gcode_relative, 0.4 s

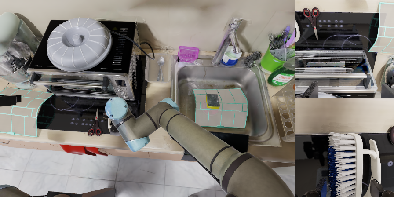R 434 167 222, 18 20 -96, 1 98 20, 65. L 373 452 573, 48 2 -88, 0 100 2, 87. Camera 185 -32 1038, 41 7 -91, 8 -100 -4

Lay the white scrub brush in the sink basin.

T1 G91 G1 X1.6 Y2.2 Z-11.8 A0.2 B0.3 C0.4 S24.4
